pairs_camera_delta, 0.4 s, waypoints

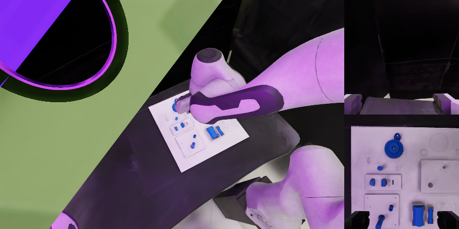R 108 -34 724, 2 47 88, 89 -41 20, 76. L -303 43 337, -48 -37 79, 83 -48 28, 78. Camera 813, 0 -46 -89

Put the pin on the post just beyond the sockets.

R: position x=+11 y=+24 z=-4 rotation rx=+0.1 ry=-0.7 rz=+0.8 grip=+2 | L: position x=+0 y=+0 z=-1 rotation rx=+0.2 ry=-0.1 rz=+0.1
